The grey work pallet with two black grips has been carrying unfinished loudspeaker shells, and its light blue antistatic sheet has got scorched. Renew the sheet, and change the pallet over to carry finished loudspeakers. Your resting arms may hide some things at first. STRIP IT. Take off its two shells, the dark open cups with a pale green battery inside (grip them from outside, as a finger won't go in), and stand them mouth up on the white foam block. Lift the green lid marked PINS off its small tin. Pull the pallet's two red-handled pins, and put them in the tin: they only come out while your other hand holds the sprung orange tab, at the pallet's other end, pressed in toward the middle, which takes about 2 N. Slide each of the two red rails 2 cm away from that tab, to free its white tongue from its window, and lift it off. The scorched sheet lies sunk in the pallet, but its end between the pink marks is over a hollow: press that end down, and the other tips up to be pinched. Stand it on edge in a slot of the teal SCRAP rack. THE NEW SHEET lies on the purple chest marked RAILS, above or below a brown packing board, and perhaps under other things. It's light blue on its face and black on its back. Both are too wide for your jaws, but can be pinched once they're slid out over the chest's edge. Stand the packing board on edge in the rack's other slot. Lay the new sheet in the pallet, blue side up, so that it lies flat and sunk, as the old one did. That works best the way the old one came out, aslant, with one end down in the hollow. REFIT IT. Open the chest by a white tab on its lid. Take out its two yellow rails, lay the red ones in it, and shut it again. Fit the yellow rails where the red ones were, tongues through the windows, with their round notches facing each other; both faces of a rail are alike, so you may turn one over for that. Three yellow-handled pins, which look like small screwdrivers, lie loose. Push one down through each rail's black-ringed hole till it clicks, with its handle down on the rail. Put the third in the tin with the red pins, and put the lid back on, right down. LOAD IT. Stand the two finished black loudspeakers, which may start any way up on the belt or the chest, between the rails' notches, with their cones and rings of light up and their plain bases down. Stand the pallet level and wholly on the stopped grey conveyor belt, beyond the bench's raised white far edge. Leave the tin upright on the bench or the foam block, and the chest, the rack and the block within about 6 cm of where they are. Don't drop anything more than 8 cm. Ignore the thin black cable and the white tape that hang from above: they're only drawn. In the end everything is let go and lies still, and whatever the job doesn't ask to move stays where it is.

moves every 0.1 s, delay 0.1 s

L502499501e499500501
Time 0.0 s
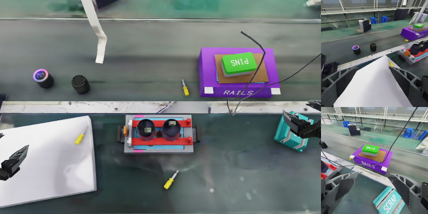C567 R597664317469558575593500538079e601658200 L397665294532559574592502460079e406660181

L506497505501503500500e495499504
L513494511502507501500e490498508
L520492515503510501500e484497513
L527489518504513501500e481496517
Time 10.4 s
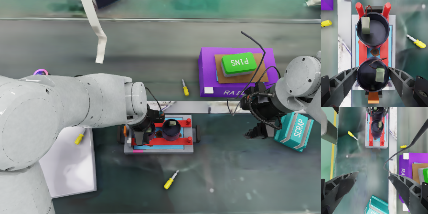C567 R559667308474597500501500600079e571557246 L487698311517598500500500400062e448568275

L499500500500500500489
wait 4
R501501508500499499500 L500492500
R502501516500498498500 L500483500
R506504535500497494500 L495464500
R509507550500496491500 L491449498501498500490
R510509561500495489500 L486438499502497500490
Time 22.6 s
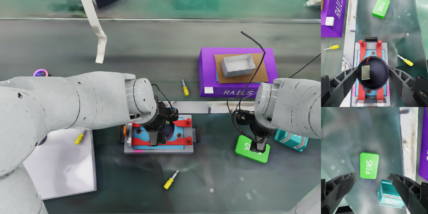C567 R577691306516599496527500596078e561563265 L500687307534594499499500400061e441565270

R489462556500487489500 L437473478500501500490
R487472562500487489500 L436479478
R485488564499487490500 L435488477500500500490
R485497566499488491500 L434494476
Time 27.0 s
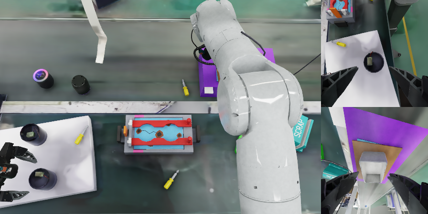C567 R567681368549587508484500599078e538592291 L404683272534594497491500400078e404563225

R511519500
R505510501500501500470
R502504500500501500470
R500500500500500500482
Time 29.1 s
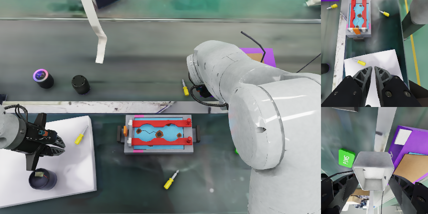C567 R561681330550587504492500600062e535568273 L430678292534594499497500400005e411559237

R482504432500503500490 L559509536
R482511433 L559508537500500500500
R483525437499502500490 L550518528
R484536442499502500490 L542528519500500500500
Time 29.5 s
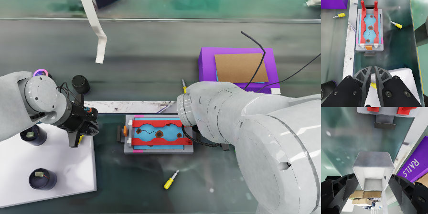C567 R555684303549587502497499600062e533561264 L452681307534594500499500400005e416562254

R487541449498502499490e496518524 L526528508
R490541454498501499490e492524529 L514521501
R493533469 L505511500
R497525480 L502504500
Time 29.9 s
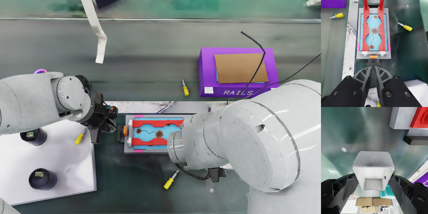C567 R550699284550587501501498600062e531567271 L461691311534594499499500400005e420566265

R498520492
R499519496e502519518 L501500502
R500513499e507514515 L501500502
R500509498
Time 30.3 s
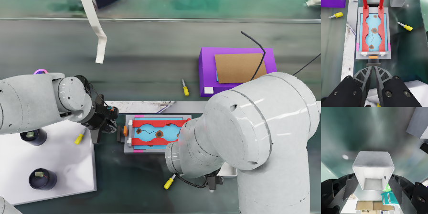C567 R550707281550587501500499600062e529574277 L461691311534594499499499400005e420566266

R500504499499501500518
R500502500500501500518
R500501500500501500513
hold
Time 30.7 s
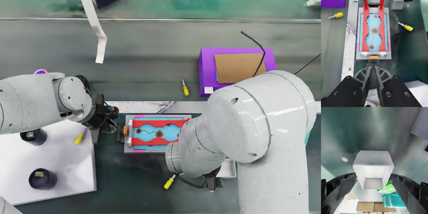C567 R550709281550587500501500600077e530576279 L461691311534594499499500400005e420567266

hold
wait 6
R495492500
R491485500
R484471506501499504500
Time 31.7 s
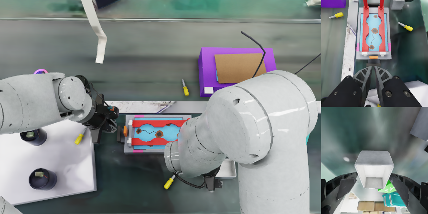C567 R549707280550586499501501600078e531574278 L461691311534594499499500400005e420567266

R479460510501499508500
R469457527502500519500
R462460540503500528500e554469461
R460475548504502528460e542487480
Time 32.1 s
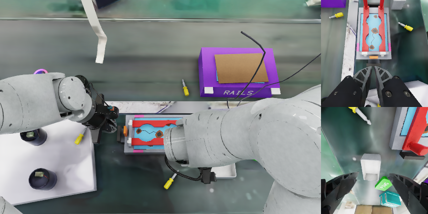C567 R538693286533594498499503600078e543563268 L461691311534594499499500400005e420567266

R461489549504501524460
R471498534501501518467
R483501520500501511486
R492501509500500505500
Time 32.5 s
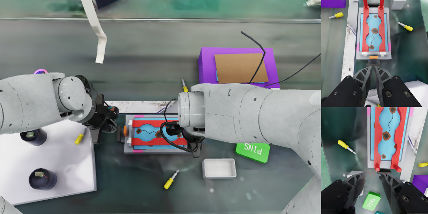C567 R524689301503600500500500600035e555562266 L461691311534594499499500400005e420567266

R497500503
hold
hold
hold
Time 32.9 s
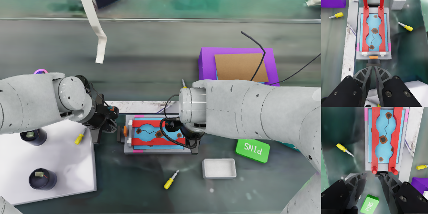C567 R522689303500600500500500600033e556563267 L461691311534594499499500400005e420567267

R501506501 L503506499
R501512501 L507513499
R502520501 L509515498
R502526500 L510514498
R502523499 L510508499
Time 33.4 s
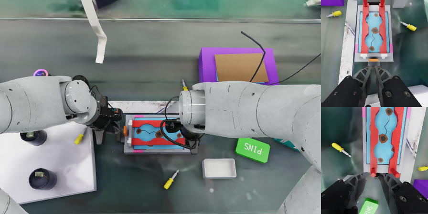C567 R523694304499600500500500600033e556566271 L464696311534594500500500400005e422569270

R501518498 L510503498
R500509500500500499474 L509501499
R500504499500500499474 L508501499
R500501500500500500486 L505500499
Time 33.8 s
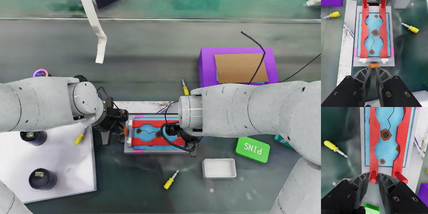C567 R523700303500600500500500600018e554569275 L467697311534594500500500400005e423570272

R500500500500500500492 L503500499
R500500500500500500492
R500500500500500500492
R500495500
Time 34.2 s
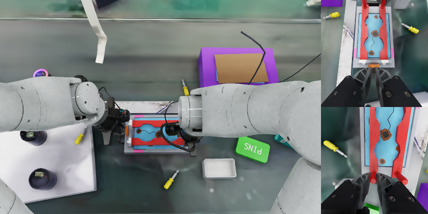C567 R523700303500600500500500600015e554569275 L468697311534594500500500400005e424570272

R500489500
R500476500
R500467500
R511472489501500512490
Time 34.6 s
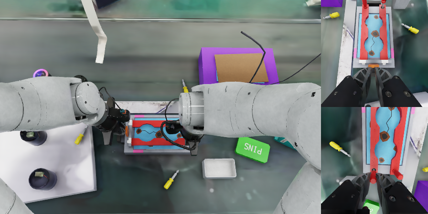C567 R523694303500600499500501600015e558567270 L468697311534594500499500400005e424570272

R523481480502500523490
R536491465501502532490
R539495461501502537490
R539501458499504540490
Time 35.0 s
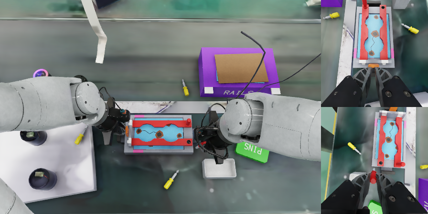C567 R533688294466594500497499600015e582567253 L468697311534594499499500400005e424570272

R538505463500504539490
R533513472500504533490
R528520479500504527490
R516523488500502515490
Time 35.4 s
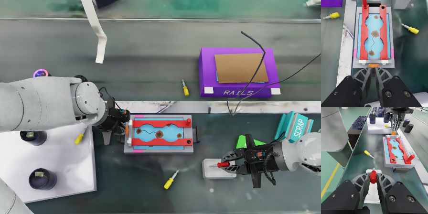C567 R547690280423564500499499600015e606583236 L468697311534594499499500400005e424570272

R509526493499502504490
R502522498
R500521499
R499514501
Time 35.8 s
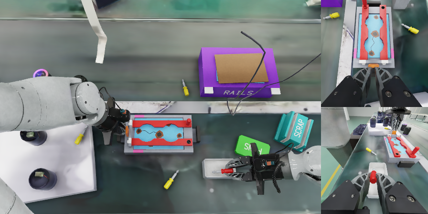C567 R550700277418558501501500600015e612594235 L468697311534594499499500400005e424570272

R499508501
R500503501500500500514
R500501501500500500507
hold
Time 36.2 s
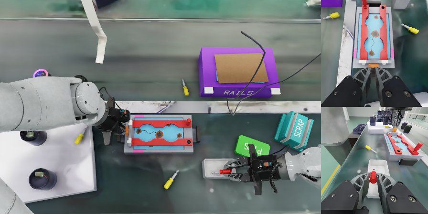C567 R550703278418557501501500600020e613598235 L468697311534594499499500400005e424570272

hold
hold
hold
hold
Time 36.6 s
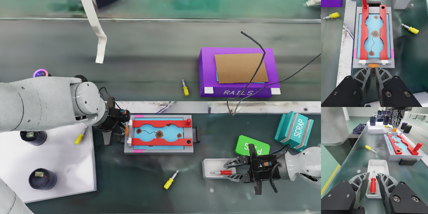C567 R550703278418557501501500600022e613598235 L468697311534594499499500400005e424570272

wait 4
R506496500
R512492499
R510478507501498492510
R505467514501496484510
R487458527504493474507
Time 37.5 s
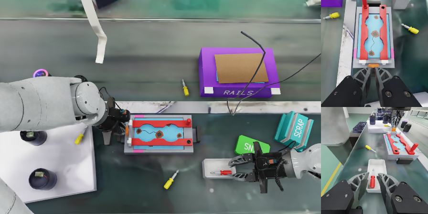C567 R553697279422563500500500600028e609590236 L468697311534594499499500400005e424570272

R474457534504492468500
R461467541505490467500
R457483545505489466500
R454497544503489467500
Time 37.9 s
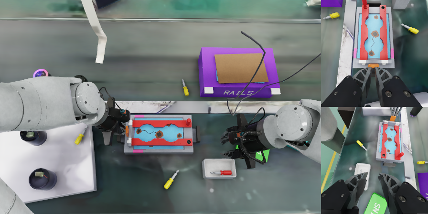C567 R544683295458591500492496600031e591570243 L468697311534594499499500400005e424570272

R453504545503489467500
R458513541502490470500
R461519537502491473500
R473518525501494481500
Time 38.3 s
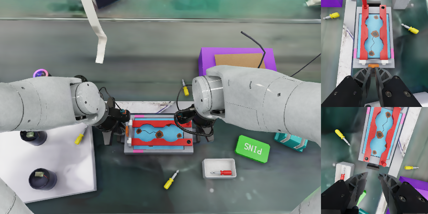C567 R527685313502600503479498598031e561564266 L468697311534594499499500400005e424570272

R482513515501496488500
R493506507500499494500
R497503501
hold
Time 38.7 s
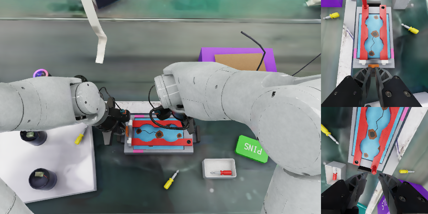C567 R521689318517598504475500597031e544568274 L468697311534594499499500400005e424570272

hold
hold
R502506500
R504512501
R505520501
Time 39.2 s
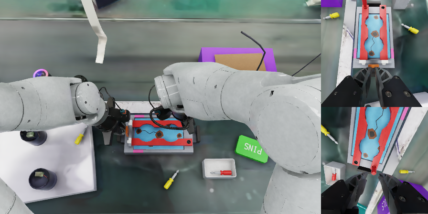C567 R521690318517598504475500597031e544569275 L468697311534594499499500400005e424570272

R506525501
R505523500
R504518500
R502510501500499500475
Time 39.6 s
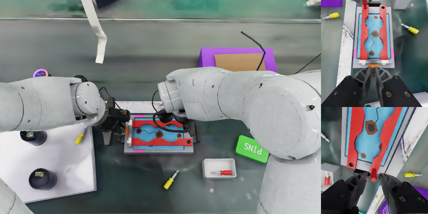C567 R523699319517598504475500597031e544573279 L468697311534594499499500400005e424570272

R501504500500499500475
R500500500500500500486
R500500500500500500491
R500500500500500500491
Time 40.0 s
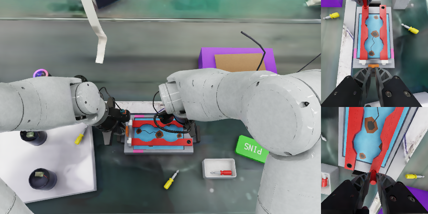C567 R524700319517598504475500597016e543574280 L468697311534594499499500400005e424570272

R500500500500500500491
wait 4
R500494500
R500488500
R500476500
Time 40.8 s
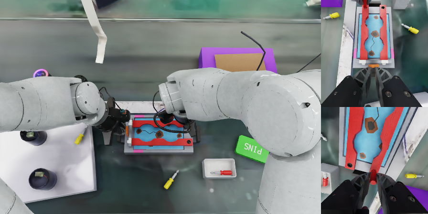C567 R524699319517598504475500597016e544573279 L468697311534594499499500400005e424570272

R500467500
R511473485500503512490
R522482470499506524490
R535491454497509532490
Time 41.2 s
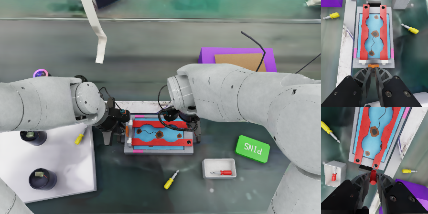C567 R526690315506600503476499597016e554568271 L468697311534594499499500400005e424570272

R537495448497510537490
R537501445495512539490 L494499500
R537504446495513539490 L488499500
R530511457496511534490 L486487500
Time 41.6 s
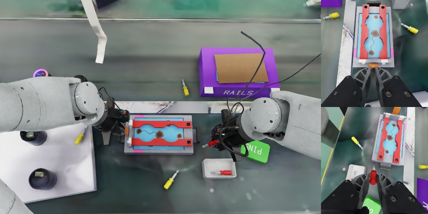C567 R542689295456590498489497599016e592572250 L467697311534594499499500400005e423569271

R524517467497510528490 L487475501
R516522482498506515490 L490475503
R509524491499503505490 L491481503
R501521498 L494491501
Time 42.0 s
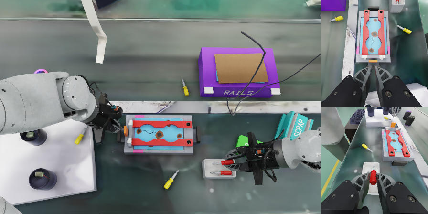C567 R550696283430572500500500600016e607585237 L464689310534594499499499400005e421566266

R500522498 L496497502
R499515500 L497500501
R499509500 L497500501
R500504501500500500514 L497500501
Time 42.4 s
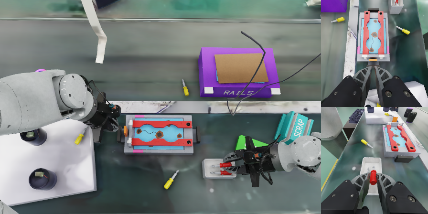C567 R550703283429571500500500600016e610591239 L463687311534594499499500400005e421565264

R500501501500500500506 L497501501
hold
hold
hold
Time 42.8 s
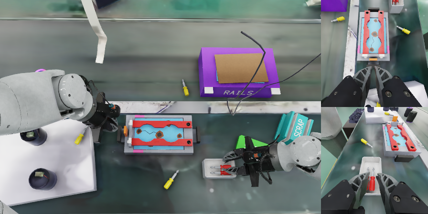C567 R550703283430571500500500600022e610592239 L463687311534594499499499400005e421565264

hold
hold
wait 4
R506495500
R511489499
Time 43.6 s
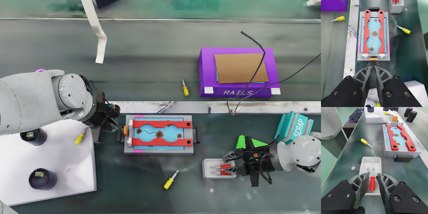C567 R551703283429571500500500600022e610592239 L462688311534594499499500400005e421565264

R497486512500501494518
R480486523500500489518
R456488532501498486511
R445494535500498484500
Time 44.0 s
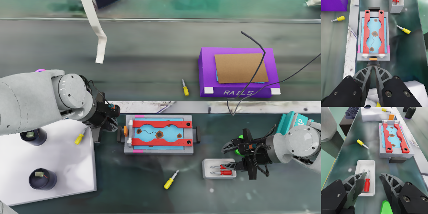C567 R547698289438578501502500600038e606587243 L462688311534594499499500400005e421565264

R437495533499497485500
R437497532499497484500
R439500532499497483500
R439500533500496483500
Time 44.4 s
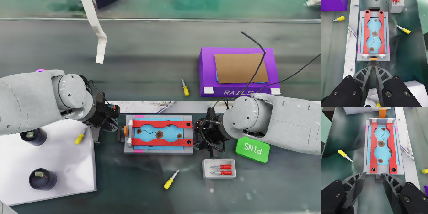C567 R524696304458591501504501600039e593584263 L462688311534594499499500400005e421565264

R443499532500497484500
R447499531500497486500
R462500522500498490500
R475500514500499494500
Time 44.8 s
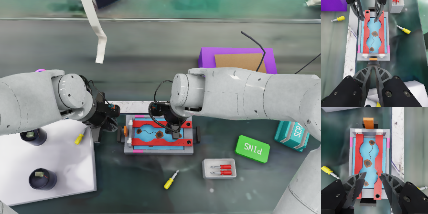C567 R503695316479598500501500600039e567581281 L462688311534594499499500400005e421565264

R489501506500499497500
R496501503
hold
hold
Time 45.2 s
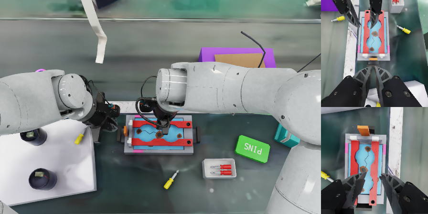C567 R498695319482598500501500600039e559581284 L462688311534594499499500400005e421565264

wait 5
R499505500
R499510500
R498518500500501500500
R497523500
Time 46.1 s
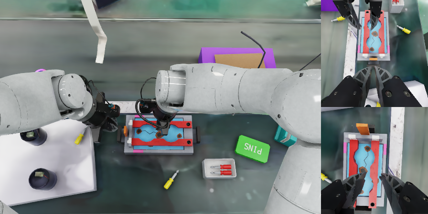C567 R498698319482598500501500600039e558583285 L462688311534594499499500400005e421565264

R497520498
R497515499
R498508500500501500473
R499503500500501500473
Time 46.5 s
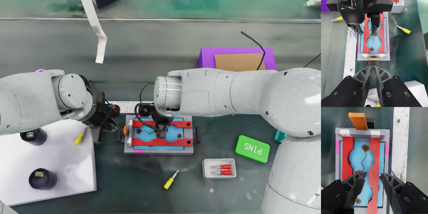C567 R497705319482598500501500600034e556587288 L462688311534594499499500400005e421565264

R500500500500500500483
R500500499500500500489
R500500500500500500489
R500500500500500500489
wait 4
R506500500
R512500499
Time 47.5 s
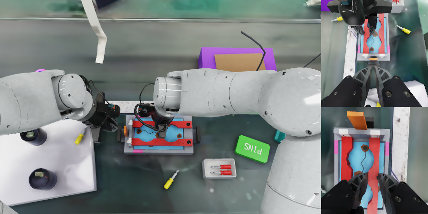C567 R497705319482598500501500600024e557587288 L462688311534594499499500400005e421565264

R516496499
R516491499
R513475499
R512461497
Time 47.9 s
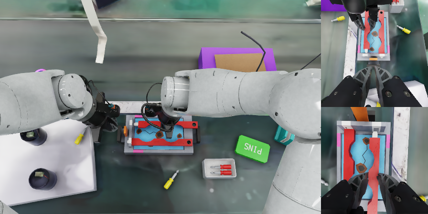C567 R503703318483598500501501600024e561584286 L462688311534594499499500400005e421565264

R531471487
R550487475
R561498465
R560497465
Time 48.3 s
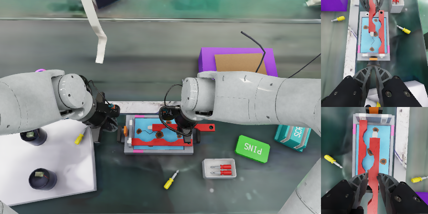C567 R517695311483599500501500600024e573577275 L462688311534594499499500400005e421565264

R560498465
R559498465e535491450
R559498465e529491446
R560497466
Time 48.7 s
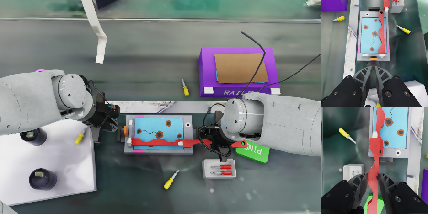C567 R542695297483599500500500600024e588573257 L462688311534594499499500400005e421565264

R560497466
R559497467
R560498466
R561498466
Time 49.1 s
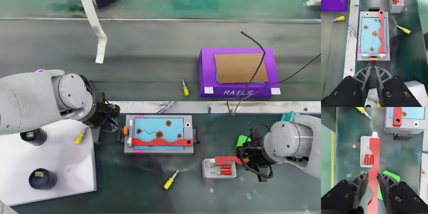C567 R567695283482598500499500600024e595570237 L462688311534594499499500400005e421565264

R562500466
R563502466
R545521476
R527538486
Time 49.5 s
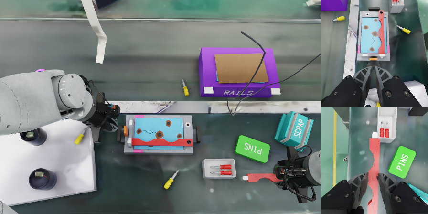C567 R591696271482598500500500600024e594567227 L462688311534594499499500400005e421565264

R508537492
R503527495
R500520499
R500518500
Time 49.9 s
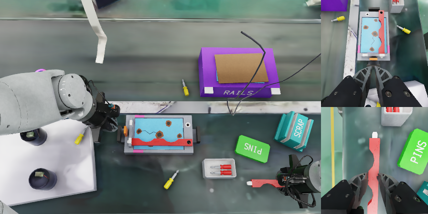C567 R595709268483598500501500600024e601575230 L462688311534594499499500400005e421565264

R499513500
R500509500
R500504501500499500514
R500502501500499500507
